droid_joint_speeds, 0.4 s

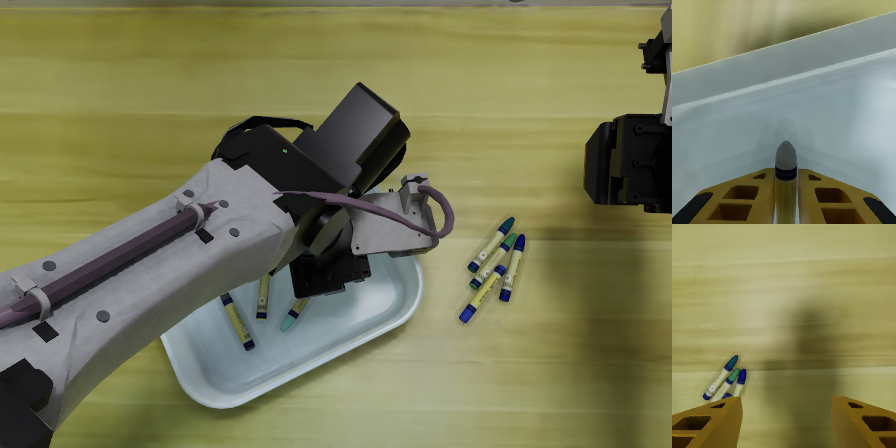R joints -4 84 69 -57 -1 -4, 322 -247 159, 33 0 -94, 1 -100 0, 45. L joints -38 109 67 -42 6 38, 273 -4 22, 4 -16 -99, -97 -24 0, 9. Camera 134 -21 647, 26 3 -96, 4 -100 -2

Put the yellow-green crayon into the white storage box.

[0.00, 0.00, 0.00, 0.00, 0.00, 0.00, 0.51, 0.00, 0.00, 0.00, 0.00, 0.01, 0.01, 0.78]
